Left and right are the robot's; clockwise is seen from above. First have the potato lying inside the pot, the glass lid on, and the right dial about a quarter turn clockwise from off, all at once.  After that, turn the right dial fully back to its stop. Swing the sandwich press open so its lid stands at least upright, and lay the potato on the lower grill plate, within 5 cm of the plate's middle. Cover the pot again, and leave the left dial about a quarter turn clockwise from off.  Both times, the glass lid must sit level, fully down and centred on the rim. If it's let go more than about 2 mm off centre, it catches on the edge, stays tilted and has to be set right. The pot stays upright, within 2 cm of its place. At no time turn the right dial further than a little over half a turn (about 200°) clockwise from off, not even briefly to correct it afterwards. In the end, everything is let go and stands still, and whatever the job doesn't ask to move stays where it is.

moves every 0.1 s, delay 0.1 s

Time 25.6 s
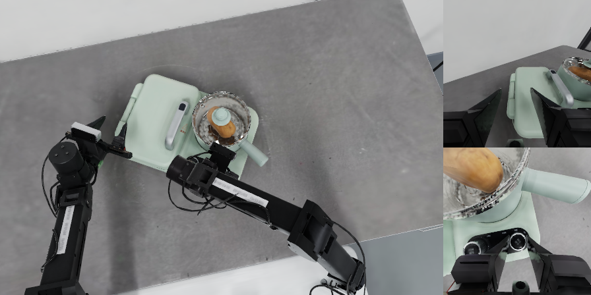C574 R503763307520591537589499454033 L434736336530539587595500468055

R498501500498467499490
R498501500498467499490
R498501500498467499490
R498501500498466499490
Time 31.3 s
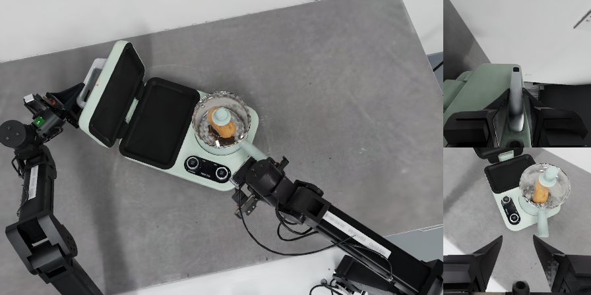C574 R517735296463586536568499573061 L417723354566495575487401505025

L497502500499499499522
L495503499499499500505
L496503499
L497502499
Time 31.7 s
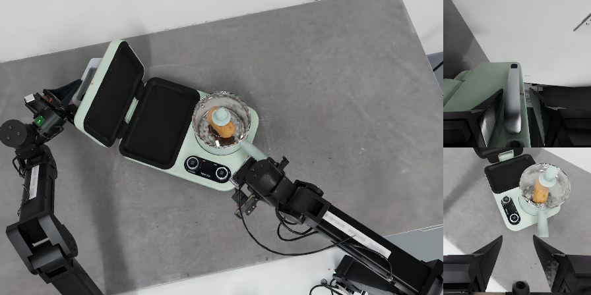C574 R517735296463586536568499573061 L417723354566495575485401506050

hold
hold
hold
hold
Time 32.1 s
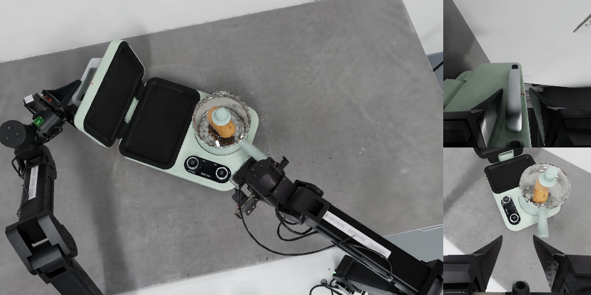C574 R517735296463586536568499573061 L417724354565495575485401506050

hold
L490500498
L480500496
L471494489502502506500
L466490483503503512500
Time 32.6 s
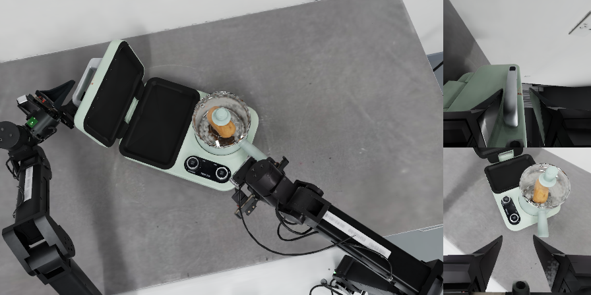C574 R517735296463586536568499573061 L411722353565495576487401505050

L482479478505506521500
L497471475507508528500
L508469474508509532500
L508475472507509532500
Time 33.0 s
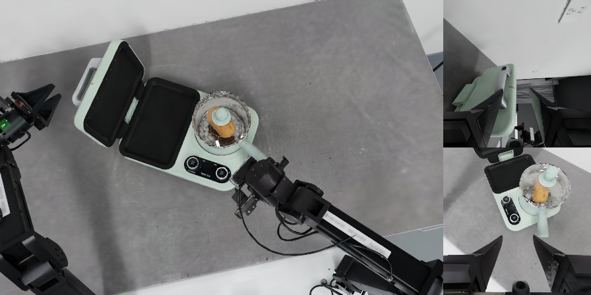C574 R517735296463586536568499573061 L404711346569509572516401497050

L516487473506508532500
L525494474506508532500
L541501479506508532500
L552501482508508532500
